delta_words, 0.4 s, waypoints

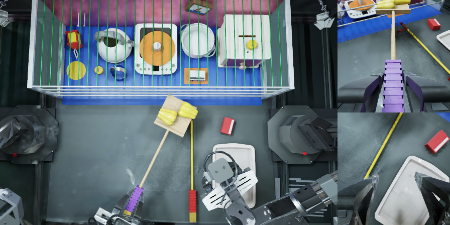R 152 717 -105, -20 88 43, 86 -5 51, 56. L -83 721 -178, 39 51 77, 90 -1 -45, 22. Camera 853, 2 100 9, 100 -2 0

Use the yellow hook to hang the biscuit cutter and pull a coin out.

R left 23 down 35 near 62 tipaway 18 cw 18 tipleft 8 open 1 L right 21 up 3 away 102 tipaway 1 ccw 4 tipright 1 close 22
